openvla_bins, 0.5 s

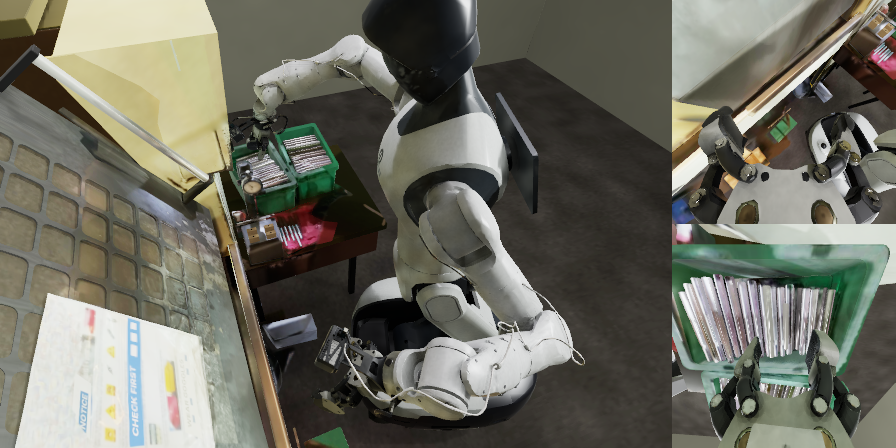R -299 -267 1483, -29 76 58, -50 -64 58, 65. L -12 281 758, -74 18 65, 36 -70 61, 120. Camera 1080, 0 -68 -74

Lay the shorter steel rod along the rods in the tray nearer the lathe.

134 111 114 128 127 128 204 128 128 128 128 128 128 255
